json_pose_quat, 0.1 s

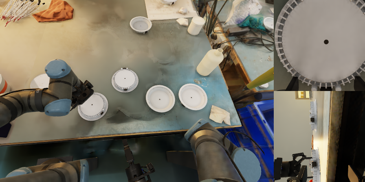R 125 46 6, 96 26 -11, -10 -3 -99, 68. L 374 265 25, 1 0 -100, -73 68 0, 87. Camera 82 22 731, 41 -8 -91, -8 -100 5
{"right": {"position": [0.125, 0.046, 0.006], "rotation": [0.532, -0.591, 0.451, -0.405], "gripper": 0.068}, "left": {"position": [0.374, 0.265, 0.025], "rotation": [0.005, -0.401, 0.916, 0.000], "gripper": 0.087}}

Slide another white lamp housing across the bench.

{"right": {"position": [0.133, 0.048, 0.007], "rotation": [0.532, -0.591, 0.452, -0.404]}, "left": {"position": [0.362, 0.253, 0.025], "rotation": [0.004, -0.400, 0.917, 0.000]}}
